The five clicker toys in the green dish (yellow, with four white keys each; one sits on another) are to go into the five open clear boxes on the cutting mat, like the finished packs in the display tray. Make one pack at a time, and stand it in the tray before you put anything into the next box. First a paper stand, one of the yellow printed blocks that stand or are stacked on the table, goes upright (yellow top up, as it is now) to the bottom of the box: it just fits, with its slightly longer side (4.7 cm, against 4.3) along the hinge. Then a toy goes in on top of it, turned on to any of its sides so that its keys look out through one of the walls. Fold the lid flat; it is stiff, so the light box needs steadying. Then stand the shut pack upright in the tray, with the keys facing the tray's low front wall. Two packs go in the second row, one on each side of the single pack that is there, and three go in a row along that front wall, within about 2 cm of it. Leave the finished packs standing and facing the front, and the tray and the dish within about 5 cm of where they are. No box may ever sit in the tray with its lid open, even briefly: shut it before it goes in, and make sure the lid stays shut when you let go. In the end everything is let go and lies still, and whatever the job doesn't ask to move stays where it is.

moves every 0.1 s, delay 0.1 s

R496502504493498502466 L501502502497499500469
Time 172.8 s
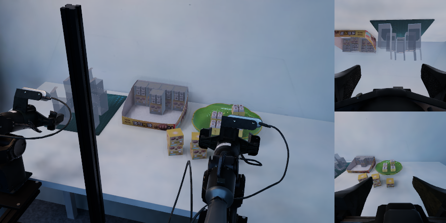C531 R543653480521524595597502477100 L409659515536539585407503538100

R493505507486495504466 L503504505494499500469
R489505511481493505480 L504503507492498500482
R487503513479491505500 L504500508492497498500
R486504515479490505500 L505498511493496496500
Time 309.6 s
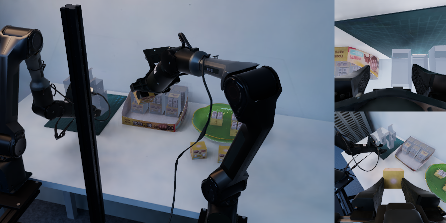C531 R484639509462573557587507549039 L432684563545548575414502550068

L488496510506496498500
L488496510506496498500
L490494508505496498500
L493493507504497499500
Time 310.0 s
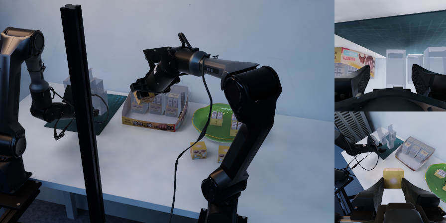C531 R484639508462573556587507549039 L430685565544546578413501549068

L494493506504497499500
L494493505503497499500
L495493505503497499500
L495493505503498499500
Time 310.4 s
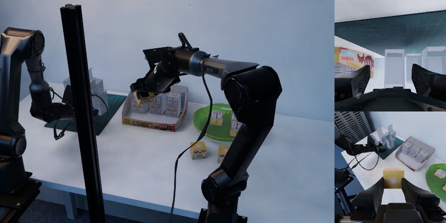C531 R484639508462573556587507549039 L429685565543545578412501548068

L495493505503498499500
L495493505503498499500
L496493505503498499500
L496493505503498499500
L496493505503498499500
L496493505503498499500
L496493505503498499500
L496494504503498499500
L497494504503499499500
L498496502
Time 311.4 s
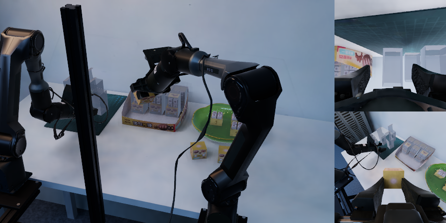C531 R484639508462573556587507549039 L429684566543544579412501547068

L499498501
hold
hold
hold
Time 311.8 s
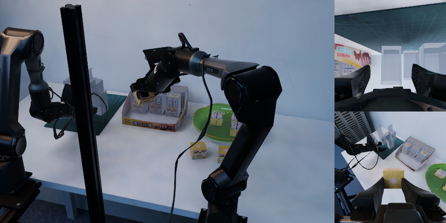C531 R484639508462573556587507549039 L428684567542542580412501547068

L505504511
L510510521500499500500
L515513529
L516516530
L514514523
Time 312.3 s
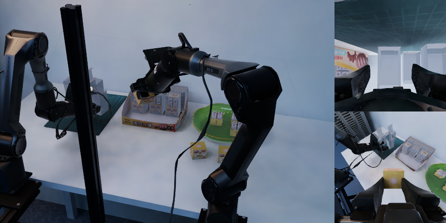C531 R484639508462573556587507549039 L431686574542541581411500546068

L511512516
L508509510
L506507506
L504505503
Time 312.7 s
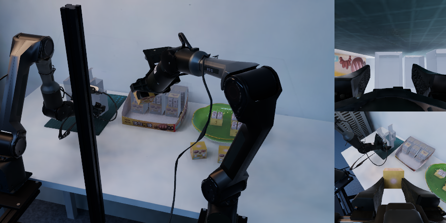C531 R484639508462573556587507549039 L434689580541541581411500546068

L504503501
L503503500499500500493
L503502499499500500493
L503502499499500500486
